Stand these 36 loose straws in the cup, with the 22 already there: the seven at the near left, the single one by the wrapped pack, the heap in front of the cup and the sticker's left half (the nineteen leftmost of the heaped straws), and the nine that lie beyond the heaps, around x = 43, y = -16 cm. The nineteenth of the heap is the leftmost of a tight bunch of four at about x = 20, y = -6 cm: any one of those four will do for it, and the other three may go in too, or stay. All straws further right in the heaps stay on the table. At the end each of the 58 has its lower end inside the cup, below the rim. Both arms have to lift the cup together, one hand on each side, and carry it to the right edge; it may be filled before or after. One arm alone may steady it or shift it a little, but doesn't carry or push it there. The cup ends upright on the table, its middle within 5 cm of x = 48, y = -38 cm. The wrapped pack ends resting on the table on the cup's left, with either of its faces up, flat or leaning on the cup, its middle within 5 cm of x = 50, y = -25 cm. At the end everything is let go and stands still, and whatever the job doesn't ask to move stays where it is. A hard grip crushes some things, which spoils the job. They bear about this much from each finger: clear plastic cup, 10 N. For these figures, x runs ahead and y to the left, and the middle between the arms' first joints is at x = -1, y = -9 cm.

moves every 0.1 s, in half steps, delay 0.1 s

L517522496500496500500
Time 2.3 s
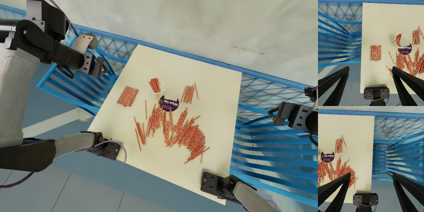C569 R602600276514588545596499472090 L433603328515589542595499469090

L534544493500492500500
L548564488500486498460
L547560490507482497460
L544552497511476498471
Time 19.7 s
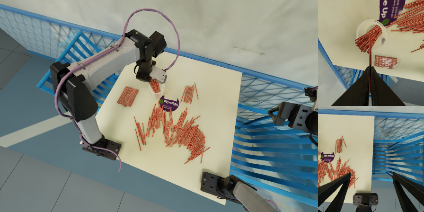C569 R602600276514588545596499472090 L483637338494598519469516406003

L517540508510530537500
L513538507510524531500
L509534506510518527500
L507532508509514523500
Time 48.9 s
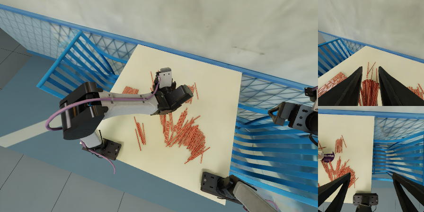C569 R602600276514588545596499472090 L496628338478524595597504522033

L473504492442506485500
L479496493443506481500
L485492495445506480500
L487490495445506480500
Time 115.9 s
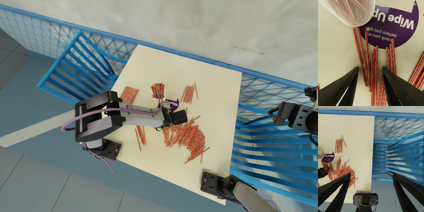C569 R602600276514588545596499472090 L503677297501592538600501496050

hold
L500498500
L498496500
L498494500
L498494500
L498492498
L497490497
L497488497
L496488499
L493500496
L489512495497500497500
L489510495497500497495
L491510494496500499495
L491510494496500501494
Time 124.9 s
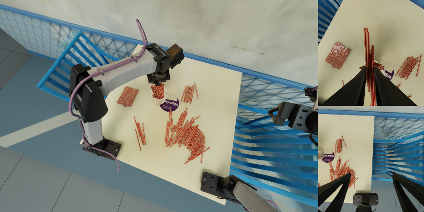C569 R602600276514588545596499472090 L492639342489591539598503522017

L497496571504506499500
L502496564505506497500
L505498562505506497500
L505490554515506499500
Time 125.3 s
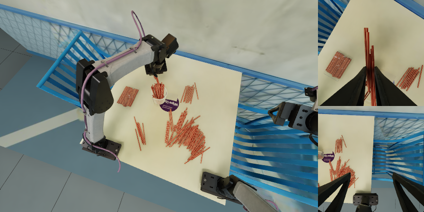C569 R602600276514588545596499472090 L489640354488591539597503522017

L502484546524506501500
L502470527538504504500
L503456515550502507500
L507430506560502507500
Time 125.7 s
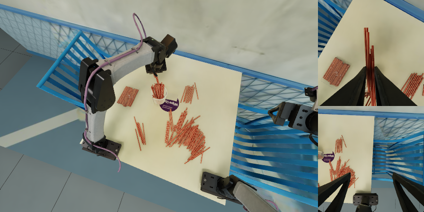C569 R602600276514588545596499472090 L488644358486589544598506520017

L518406504569502503500
L518406502573500502500
L513414499573498502500
L512426492573498504500
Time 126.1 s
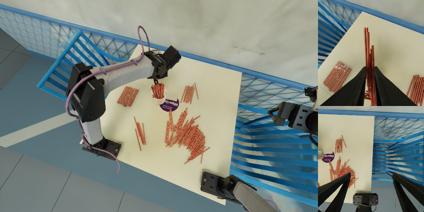C569 R602600276514588545596499472090 L489640354483574565598507517017

L513428488573496502500
L514430481574496500500
L515432477574494498500
L515440470575494496500
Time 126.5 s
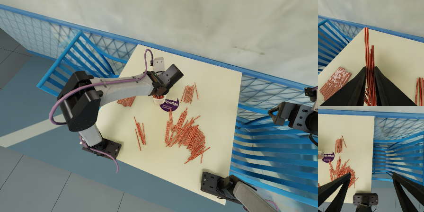C569 R602600276514588545596499472090 L491639348482553583598510516017

L514446466573494495500
L511454468565492492500
L511454476558492488500
L510460482548490486500
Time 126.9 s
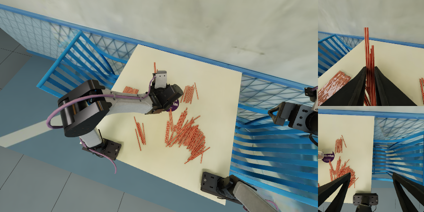C569 R602600276514588545596499472090 L493638340483525595598510515017

L505476485537492490500
L505478489529492490500
L503478488523494491500
L503480488521494490500
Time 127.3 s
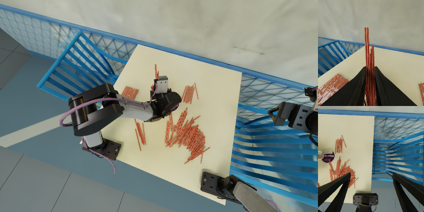C569 R602600276514588545596499472090 L494639338482513598598508517017

L501486486518496492500
L501494484518496494500
L501494484516496493500
L501488486514498491500
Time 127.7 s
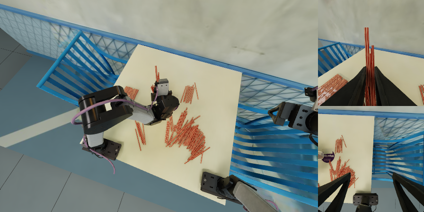C569 R602600276514588545596499472090 L494640337481506598598507518017

L500482490512498490500
L497482493508498492500
L499484496506498491500
L499488496506498493500
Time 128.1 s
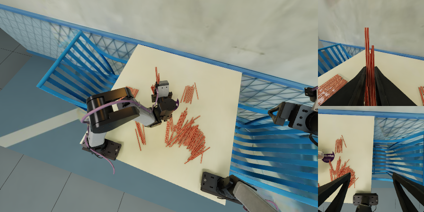C569 R602600276514588545596499472090 L495640336481502598598506519017

L499490496503500495500
L501492496503500495500
L501494496
L501494496
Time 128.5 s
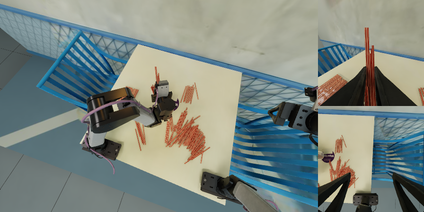C569 R602600276514588545596499472090 L494639336480502598598505520017

L501494496
L501494496
L501494496
L501494496
L501496496
hold
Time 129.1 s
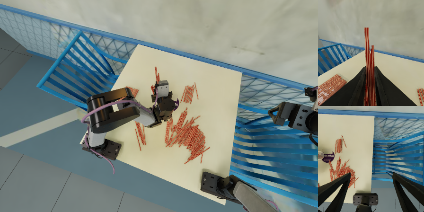C569 R602600276514588545596499472090 L495638335480501598598503520017

hold
hold
L498500500500500500514
L500500500500500500510
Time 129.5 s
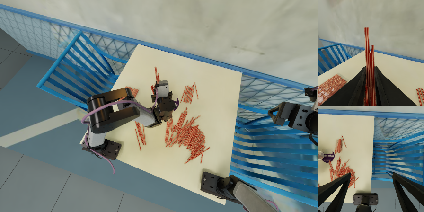C569 R602600276514588545596499472090 L495638335480501598598503520022

L500500500500500500505
hold
hold
hold
